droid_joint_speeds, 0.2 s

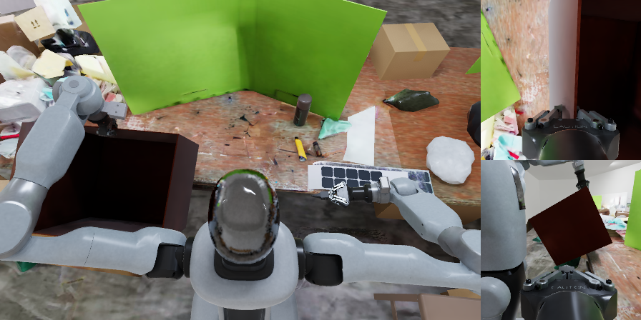R joints -37 -15 -26 104 83 35 -79, 260 -248 960, 2 98 -21, 100 -2 0, 0. L joints 55 36 -39 -98 -27 8 78, 430 463 1104, 30 15 -94, -95 8 -29, 16. Camera -161 -5 1913, 51 2 -86, 2 -100 -1

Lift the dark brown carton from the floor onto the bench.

[0.00, 0.00, 0.00, 0.00, 0.00, 0.00, 0.00, 0.99, 0.38, 0.58, 0.00, 0.27, -0.56, -0.16, -0.32, 1.00]
